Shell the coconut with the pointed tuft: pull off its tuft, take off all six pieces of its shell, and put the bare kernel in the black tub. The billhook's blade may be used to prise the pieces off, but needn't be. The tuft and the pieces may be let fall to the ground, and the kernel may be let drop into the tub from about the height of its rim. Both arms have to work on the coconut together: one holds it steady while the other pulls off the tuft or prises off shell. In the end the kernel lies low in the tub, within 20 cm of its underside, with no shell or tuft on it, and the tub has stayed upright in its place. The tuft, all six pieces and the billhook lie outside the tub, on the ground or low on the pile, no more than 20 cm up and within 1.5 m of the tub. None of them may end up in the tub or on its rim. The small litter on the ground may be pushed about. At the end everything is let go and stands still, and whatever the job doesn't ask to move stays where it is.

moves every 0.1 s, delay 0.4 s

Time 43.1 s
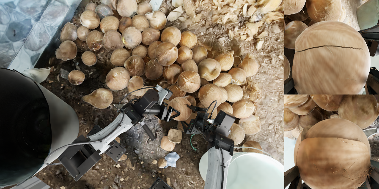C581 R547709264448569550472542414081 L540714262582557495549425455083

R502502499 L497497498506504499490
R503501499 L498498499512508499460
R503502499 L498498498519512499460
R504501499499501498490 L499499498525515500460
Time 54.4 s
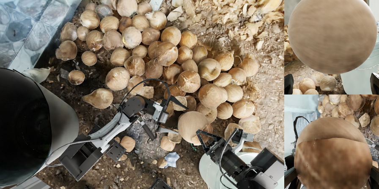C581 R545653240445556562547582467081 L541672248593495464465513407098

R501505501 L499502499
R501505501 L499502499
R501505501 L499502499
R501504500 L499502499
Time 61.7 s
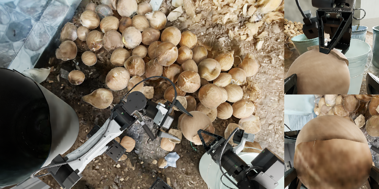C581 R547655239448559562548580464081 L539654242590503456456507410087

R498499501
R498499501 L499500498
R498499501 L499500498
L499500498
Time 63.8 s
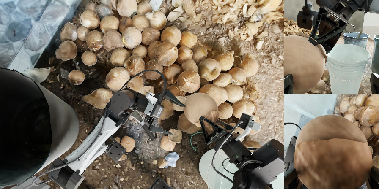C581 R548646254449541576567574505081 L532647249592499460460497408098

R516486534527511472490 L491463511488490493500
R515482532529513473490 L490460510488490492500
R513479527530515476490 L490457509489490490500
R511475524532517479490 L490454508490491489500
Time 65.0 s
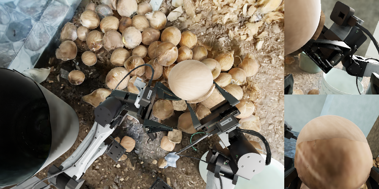C581 R531616269438474574576454547081 L527625254595478477470465411098

R521475495525519515490 L487461497496496488500
R524474496523518518490 L487462496498497488500
R528477500518517521490 L487466495499497489500
R529478502514516523490 L487467497499496490500
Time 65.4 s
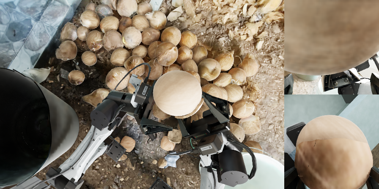C581 R522610261431459560565429527081 L525618254594471481470459414098

R530482507509515523490 L489470500499495490500
R532484510506514523490 L490471502499494490500
R532485511504513523490 L490472502499494490500
R532485511504512523490 L490471502500494490500
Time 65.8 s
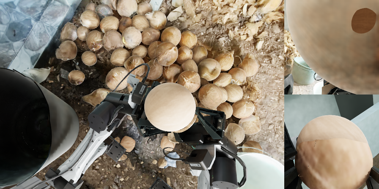C581 R519606256430451551562423511081 L524615253593468480467458416098

R532486511503512523490 L490472503500494490500
R532486512503512523490 L490472503500494490500
R531486512502512522490 L491474504499494490500
R528484509503511520490 L492481504499494492500
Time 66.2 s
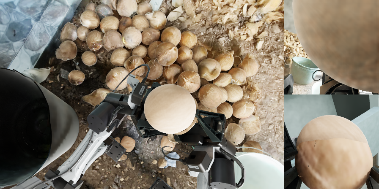C581 R519605256431448550563423507081 L524614252593468479466457416098

R527480506505511519490 L496492503500496496500
R527478505505511519490 L499500502
R526478505505510518490 L501504501
R525479504505509517490 L502505500
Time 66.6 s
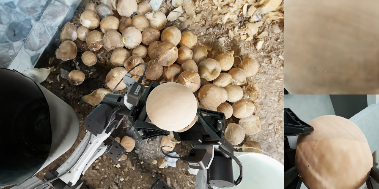C581 R520607257433447552566425508081 L522607252591461483466459415098

R522481503504508515490 L502505499
R520483503504508513490 L502505499
R517486502503507512490 L502505499
R515488502503505510490 L502505499
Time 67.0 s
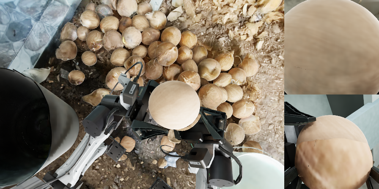C581 R522606258437444554569428505081 L521606253590459485467459415098

R512490501503504507490 L502504500
R508493500502503505490 L501503501
R505495499501502503490 L501503501
R502496499 L501502501
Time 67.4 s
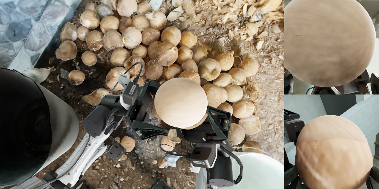C581 R525603259444438555574433501081 L521606253590459485467460414098

R500498499 L501502501
R499499498 L501501501
R499499498 L501501501
R498499498
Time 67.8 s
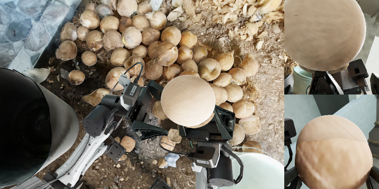C581 R527602259449435556577437498081 L521607253590460484467460414098

R498499498
R498499498
R498499498
R498499498
R498499498
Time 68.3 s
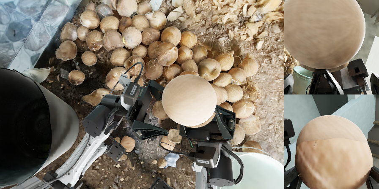C581 R527602260449435556578437498081 L522607253590460484467460414098

R499499498
R499498498
R499498498
R499498498
R500498498
R500498498
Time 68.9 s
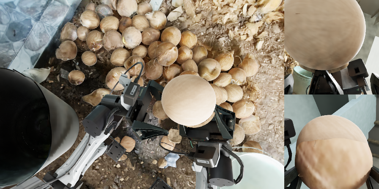C581 R527602260448436556577437498081 L522607253590460484468460414098

R500498498 L506497501
R499498498 L512494501
R499498498 L517488500
R500498498 L517479497504499496500
R500498498 L516474494505498495500
R500498498 L515475495505498495500
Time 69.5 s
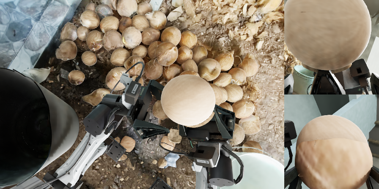C581 R527602260448436556577436499081 L523608254591462485468457415098

R499498498 L512476495505498495500
R499498498 L509478495505498495500
R500498498 L503481496504498496500
R500498499 L498482497504498496500
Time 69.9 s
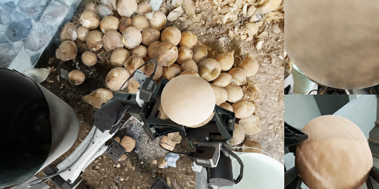C581 R527602260448436556577436499081 L531607254592463485468454417098

L494481500503498497500
L493479502503499497500
L492478503502500497500
L492478505502499497500
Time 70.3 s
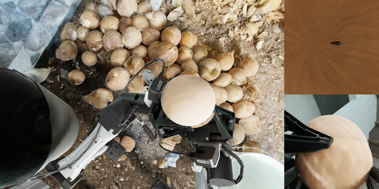C581 R527602259448436556577436499081 L535604254591462485468457416098

L491479506500499497500
L491479507499498496500
L492481507498498497488
L492483507498498496488
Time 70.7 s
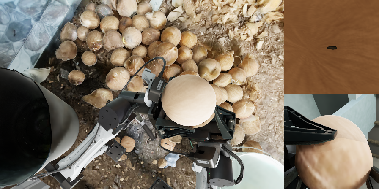C581 R527601260449435556578437498081 L535601254591463482467459415098

R499501499 L493484508497497496494
R498502499 L493483509497496495500
R498502499 L493483509497495495500
R498502499 L493483509497495495500
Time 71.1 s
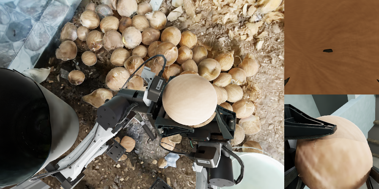C581 R527601260449435557578437498081 L534600253591464480466461415092

R498502499 L493483509497495495507
R498503499 L493484509498495495500
R497503500 L493485509497495495500
R497504500 L493485509497494495500
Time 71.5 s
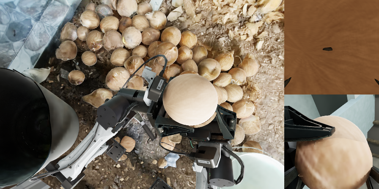C581 R527601260450435557578438498081 L534600253591465479465460415090

R497504500 L493485509497494494500
R498504500 L493485509497494494500
R498504500 L493485509497494495500
R498504500 L493485509497494494500
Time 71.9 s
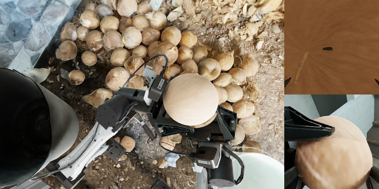C581 R528601260450434556578438497081 L534600253591465478464460416090

R498504500 L493486509498494494500
R498504500 L493486509497494494500
R497504500 L493486510497494494500
R497504500 L493486510498494494500
R499506502 L493486510498493494500
R501509504497499498490 L493486510498493494500
R505518503496502501490 L493486510498493494500
R508527501495505503490 L493486510498493494500
R512539499493508506490 L493485510498493494500
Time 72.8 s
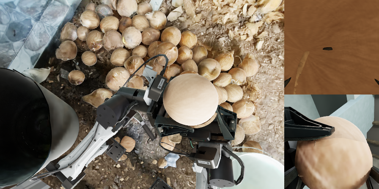C581 R527600259450434556578438497081 L534600253591466477464460416090

R515547501491509508490 L492482513497491492500
R515554503489510509490 L491477517496487489500
R515560506487509509490 L488471522496483487500
R513566508485509509490 L486465527496480484500
R511572510483508509490 L484460532496476480500
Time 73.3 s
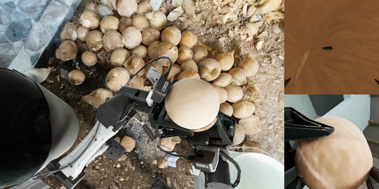C581 R529604256457432559581442491081 L535604249591473469459458419090

R508577511481508508490 L483454537495472477500
R505576513481508508490 L483456532496474478500
R503567511484510507490 L488475499503491489500
R498564509484510507490 L490484483508500495500
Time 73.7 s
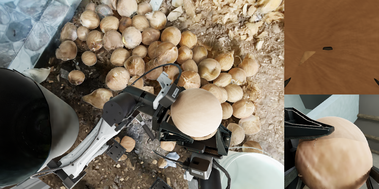C581 R531610252469429564584448483081 L536608246590479461456454423090

R497561510485510505490 L493490478509503498500
R497557510486510504490 L497497481507504500500
R499552514486508503490 L501504488504504502500
R500547515487507502490 L505508495502504504500
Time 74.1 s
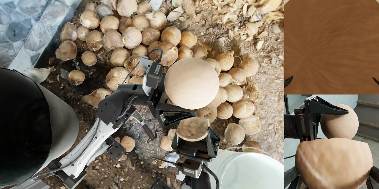C581 R531626249477435573585451483081 L534597261591460490471453417090

R502539515488505501490 L505508499500503504500
R502536515488503501490 L505507501499502503500
R501534515489501501490 L504505503
R500535516488501501490 L504504504
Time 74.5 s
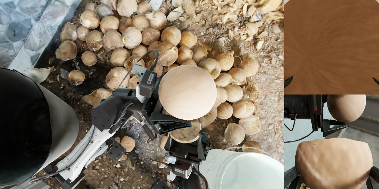C581 R529634247484438577585452479081 L531594256590458487469460414090

R500536517488500501490 L504504505
R500536517488500501490 L503503505
R499529515490500501490 L502502504
R499521512493500501490 L501501503
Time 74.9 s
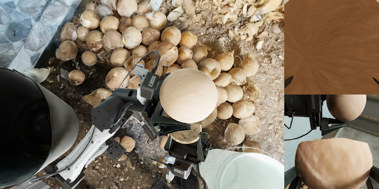C581 R530634247487438577585453476081 L531595255590460484467461414090

R500511506497500500490
R500505503
R500501500
hold
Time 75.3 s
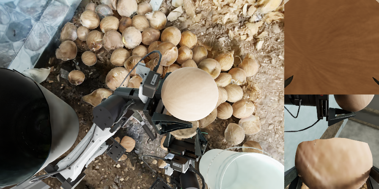C581 R530642250488444582585451480081 L532596256591461484468460414090

hold
R500499500 L499500504500498500500
R500499500500500500490 L498500508500496499500
R501508508494500501490 L494500519501491499500
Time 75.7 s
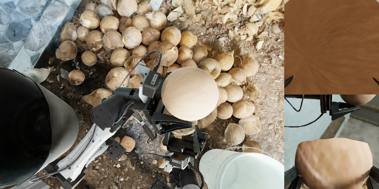C581 R530644251488446583585451481081 L532596256591461484468459415090

R502516515489500501490 L490499530501486499500
R504529524481500502490 L483500544503478499500
R505536529476500502490 L478498551506473499500
R506545529470499503490 L469497558510467499500
R506547527468499503490 L462495561514462499500
R505553518465498504490 L455494560516460501500
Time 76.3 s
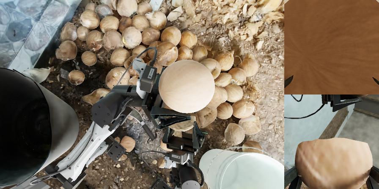C581 R530650254488456589586450486081 L531597262592462492475458413090

R506557510463499505490 L451495558517459503500
R503557495462498506490 L446495553517459506500
R501555486462498507490 L444496550517459508500
R499545474464498508490 L437496546516458510500
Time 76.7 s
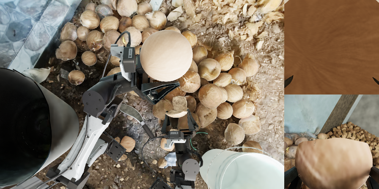C581 R531680263489506599588453512081 L519599286589463526512462408090

R497538468465498509490 L432496543515458512500
R495525464469499509490 L427497537513458513500
R493517465473499509490 L426496531511459514500
R494506471480499508490 L422496524508460514500
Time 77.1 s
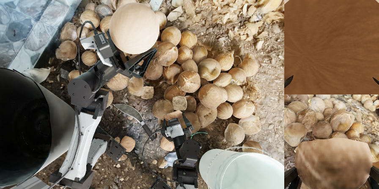C581 R532705255488553584590470532081 L503600305576465555547472417089

R494501477484500507490 L419495518507460514500
R496493491493500505519 L417494510506462512500
R497489503500499504519 L418495505504464510500
R498487508503500503513 L418495497502465508500
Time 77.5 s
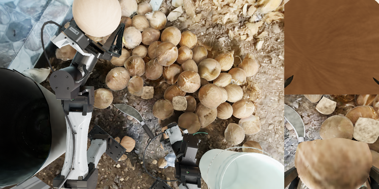C581 R531720236484584552591493540081 L478604320549469582582483445089

R498488507503500503500 L418496491500466506500
R498489507503500503500 L417494483500466505500
R498489507503500503500 L417492476500467505500
R499491505502500503500 L421490469501468505500
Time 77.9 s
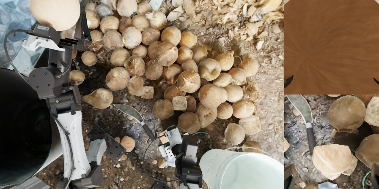C581 R530722230482589541591500540097 L444606327509473596599492489089

R499494503 L425490464501469505500
R499497501 L430490459501470504500
L432490454500470504500
L436488448501471504500
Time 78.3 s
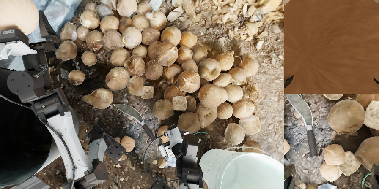C581 R530719232481588543591500541097 L413609322471478593596494528089

L440487444501472505500
L445497443498473501500
L448507443494475498500
L456526448489479491500
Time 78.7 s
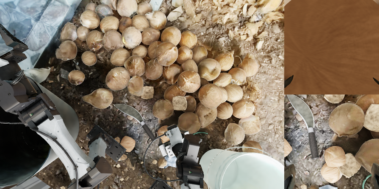C581 R529719232479588544591501541097 L389610309443479580582495557089

L462536452487483487500
L475546459486488483500
L484549463486491481500
L496555468486494477500
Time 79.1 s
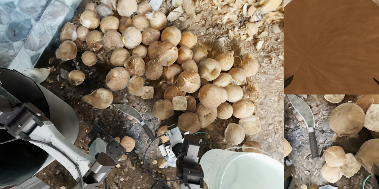C581 R529719232479588543591501541097 L366616289419488558558496581089

L504557469487495476500
L514552474488498476500
L520549478489499476500
L521537487493501481500
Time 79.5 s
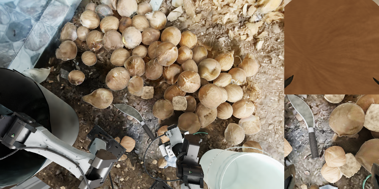C581 R529719232479588543591501541097 L356644271412529538540499592089

L519533493495503485500
L517527495496503487514
L518527495496503487512
L524532493495503484506
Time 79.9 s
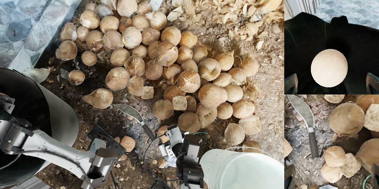C581 R529719232479588543591501541097 L363662262423558527535502594087

L530537490494503480500
L535537489493503479500
L535533489494503480500
L531526492496503483500
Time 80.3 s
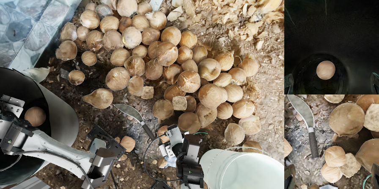C581 R529719232479588543591501541097 L368669260431568524535503594098

L527522493497503485500
L520516497499502489500
L515512499500502492500
L504504504503502498500
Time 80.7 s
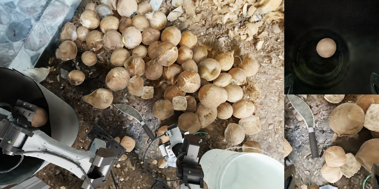C581 R529719232479588543591501541097 L380681254449585515535505593098

L495498508505503502500
L480485515509503511500
L469474520512503518500
L463461522514503524500
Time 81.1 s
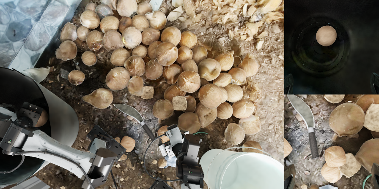C581 R529719232479588543591501541097 L383683252455588513536505593098

L463454522515503526500
L470453518514503524500
L477456515512503522500
L487468510508504516500
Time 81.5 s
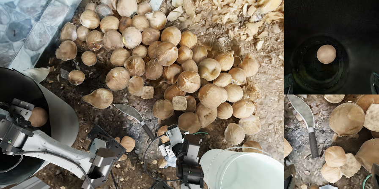C581 R529719232479588543591501541097 L372674257438575520535504594098

L493480507506504510500
L499495505502504504500
L501503504501504500500
L503507503500504498500
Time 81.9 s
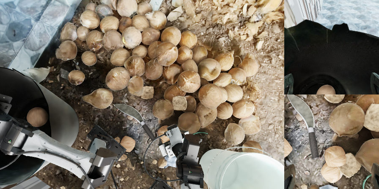C581 R529719232479588543591501541097 L358653264416546530534501594098

L503507503500504498500
L503507503500504498500
L503507503500504498500
L503507503500503498500
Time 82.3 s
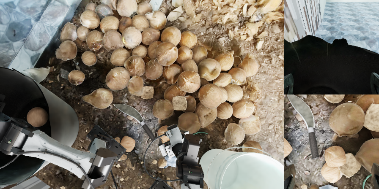C581 R529719232479588543591501541097 L356648264413538531534500594098

L503507503500503498500
L502507502
L501508501
L500508501
L500506500
L499503500
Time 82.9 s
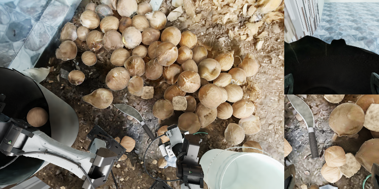C581 R529719232479588543591501541097 L357648265414538534536499593098

L499502500
L499502500
hold
hold
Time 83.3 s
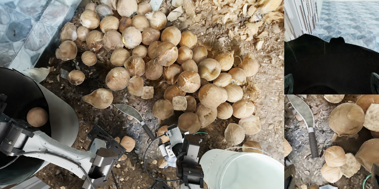C581 R529719232479588543591501541097 L357649265414539534537499593098

hold
hold
hold
hold
